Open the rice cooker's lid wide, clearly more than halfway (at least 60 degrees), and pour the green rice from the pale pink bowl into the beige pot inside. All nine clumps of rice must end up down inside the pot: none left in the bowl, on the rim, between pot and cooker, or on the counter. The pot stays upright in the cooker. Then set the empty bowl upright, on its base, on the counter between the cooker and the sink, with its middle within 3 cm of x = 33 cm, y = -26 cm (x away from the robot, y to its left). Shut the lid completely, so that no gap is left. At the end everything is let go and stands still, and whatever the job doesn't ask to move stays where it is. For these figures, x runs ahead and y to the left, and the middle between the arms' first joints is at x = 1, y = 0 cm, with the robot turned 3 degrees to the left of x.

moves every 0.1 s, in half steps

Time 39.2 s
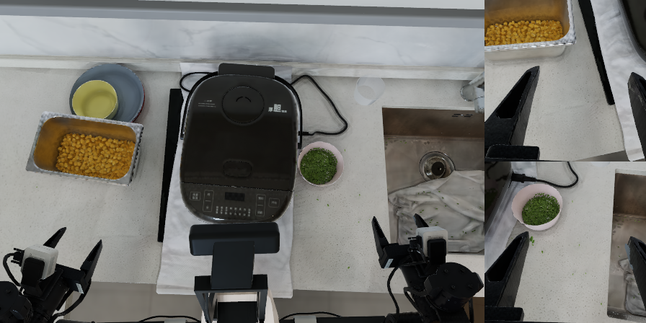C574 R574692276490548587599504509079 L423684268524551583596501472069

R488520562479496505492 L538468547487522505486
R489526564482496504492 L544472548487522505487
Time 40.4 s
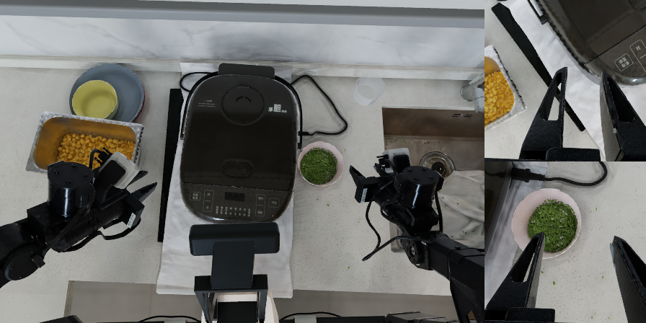C574 R567709306479567571598516514054 L457675292549568554575499434024

R491562537486500502494 L571510518494522508489
R489564536486498502494 L573514515494522508490
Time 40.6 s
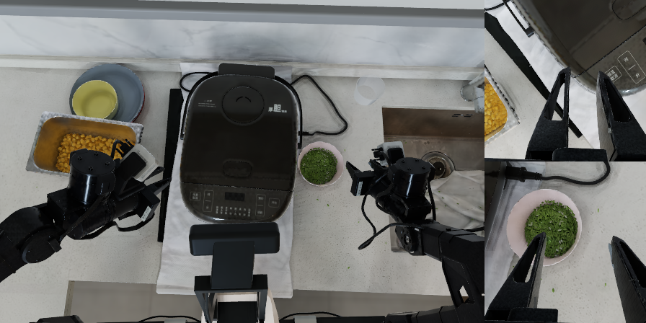C574 R566714310479569569598517513050 L465676294551570549570499428017

R488564534486498502500 L572516512494520508494
R490554527488498504500 L569518507494518508493
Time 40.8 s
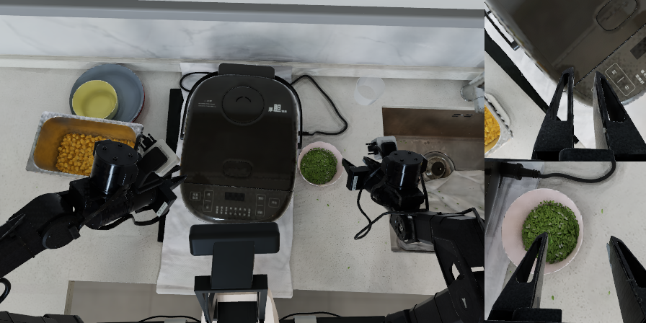C574 R565719313477572566597519513049 L472677296553572545565499424012

R493544520490498503500 L562516502495516507493
R497532515 L550514499498514506500
